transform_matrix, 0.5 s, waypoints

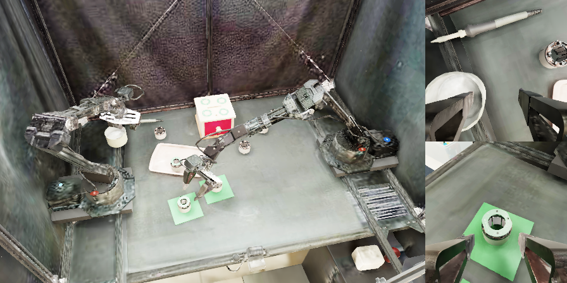R -84 172 69, -44 62 -65, 82 58 0, 53. L 247 374 99, 35 -14 -93, -37 -93 0, 53. Camera -703 218 1040, 65 -13 -75, -20 -98 0
right matrix: -0.373 0.816 -0.441 -0.084 0.531 0.577 0.620 0.172 0.761 -0.003 -0.649 0.069; gripper: 0.053
left matrix: 0.861 -0.370 0.348 0.247 -0.343 -0.929 -0.137 0.374 0.374 -0.001 -0.927 0.099; gripper: 0.053

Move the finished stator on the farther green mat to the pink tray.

right matrix: -0.378 0.811 -0.446 -0.100 0.527 0.584 0.617 0.197 0.761 -0.002 -0.648 0.036
left matrix: 0.861 -0.370 0.348 0.247 -0.343 -0.929 -0.138 0.374 0.375 -0.001 -0.927 0.099
